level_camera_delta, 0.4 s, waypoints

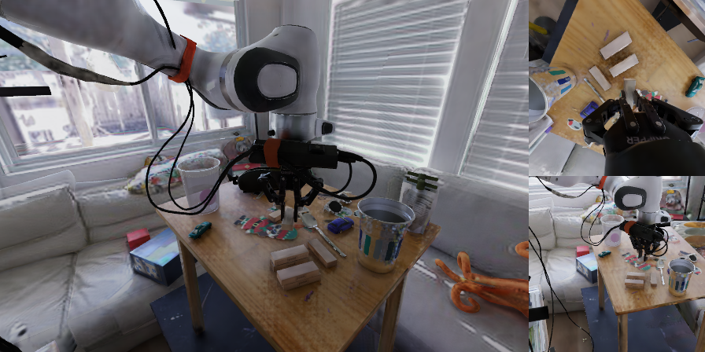R 47 276 446, -2 100 -3, -98 -1 21, 23. Camera 355, -1 38 92, 100 3 0

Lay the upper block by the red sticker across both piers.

R497503443504461499477
